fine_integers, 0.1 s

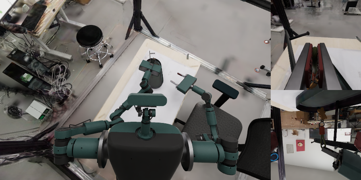R 529 -265 125, 63 72 -29, -75 66 1, 85. L 642 -82 210, 89 -30 -35, -34 -94 -4, 4. Camera 49 35 1185, 33 2 -95, 3 -100 -1
52888,-26522,12503,-7820,17365,5977,8543,64240,-8200,21003,24118,-4569,16907,444

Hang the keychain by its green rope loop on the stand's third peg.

53079,-26517,12876,-7801,17284,5917,8584,64197,-8338,21027,24127,-4572,16850,0
